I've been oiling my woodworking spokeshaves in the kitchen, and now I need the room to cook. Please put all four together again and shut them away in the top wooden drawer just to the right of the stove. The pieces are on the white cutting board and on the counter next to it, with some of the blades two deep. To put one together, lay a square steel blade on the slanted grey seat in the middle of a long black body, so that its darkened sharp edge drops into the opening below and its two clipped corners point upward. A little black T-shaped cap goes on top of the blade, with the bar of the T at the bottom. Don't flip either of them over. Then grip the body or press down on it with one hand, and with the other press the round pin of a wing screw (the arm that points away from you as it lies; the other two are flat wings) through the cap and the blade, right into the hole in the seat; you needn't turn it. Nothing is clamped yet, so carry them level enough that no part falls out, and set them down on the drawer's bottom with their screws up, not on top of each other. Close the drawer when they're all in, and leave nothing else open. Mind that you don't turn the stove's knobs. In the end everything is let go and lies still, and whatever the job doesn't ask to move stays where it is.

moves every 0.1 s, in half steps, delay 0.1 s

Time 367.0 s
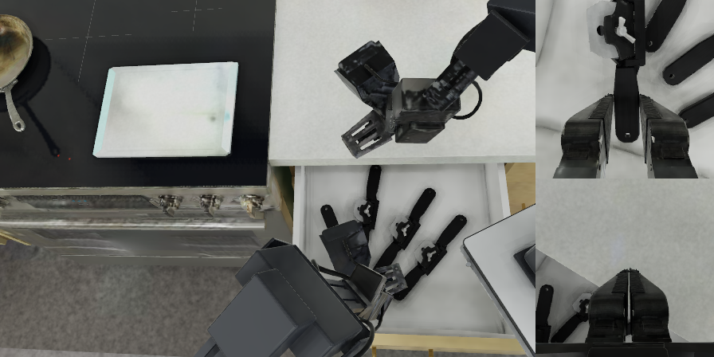C567 R510695345482586548585489551000 L502740285492596527595499530024

L476540495497498505490
L476538495497496505490
L476538495497496505490
L476540495497496505490
L474536494497498505490
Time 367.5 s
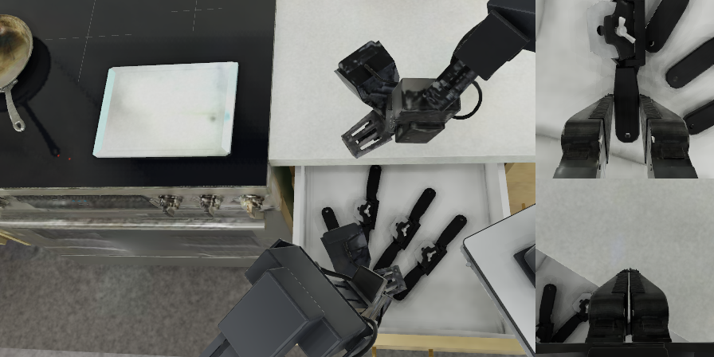C567 R510695345482586548585489551000 L502743285492596527595499530024

L476528495497498505490
L476524495497496505490
L474524494497496505490
L474524494497496505490
L475522493497498507490
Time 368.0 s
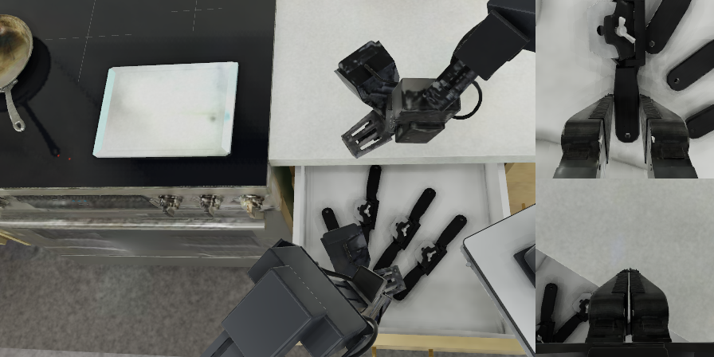C567 R510695345482586548585489551000 L501745285492596527595499530024

L479516497497498505490
L487508499
L494504499
hold
hold
